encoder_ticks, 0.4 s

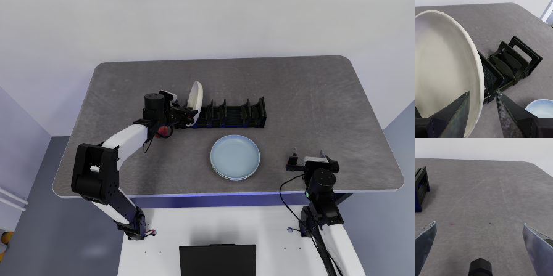R joints 8 1 1 -10 16 1, 238 -316 119, 97 -15 -21, -14 -99 2, 85. L joints -15 90 54 6 30 -1, 405 100 166, 58 -69 -44, -63 -72 29, 27. Camera -193 31 904, 54 2 -84, -1 -100 -3
2137,2063,2059,1932,2226,2064,85,1878,3068,2661,2120,2388,2033,27

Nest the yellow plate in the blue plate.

2137,2063,2059,1932,2226,2064,85,1863,3104,2675,2154,2370,2021,28
